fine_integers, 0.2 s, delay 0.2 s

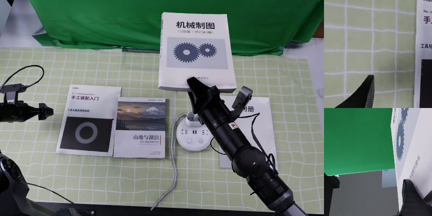R 353 -38 381, 83 55 -10, -12 1 -99, 18. L 350 473 95, 36 -22 -91, 6 -96 26, 98. Camera 54 17 949, 38 2 -93, 8 -100 1
35337,-3829,38063,-14805,8674,-6895,1768,35013,47316,9522,28438,1489,5163,9795

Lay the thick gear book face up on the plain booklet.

35730,-17155,40809,-13448,9735,-7963,0,35004,47335,9522,28435,1487,5180,9740
